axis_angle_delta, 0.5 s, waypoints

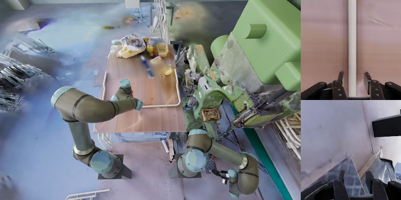R 8 -673 -578, 26 65 -71, 27 66 70, 40. L 510 169 48, 1 0 -100, 100 3 1, 39. Camera -132 -12 1122, 54 0 -84, -1 -100 -1

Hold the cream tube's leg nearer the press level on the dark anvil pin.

right gripper: 4.0
left position: -0.1 0.6 -2.1; rotation: 0.03 0.64 0.76 0.7; gripper: 4.0
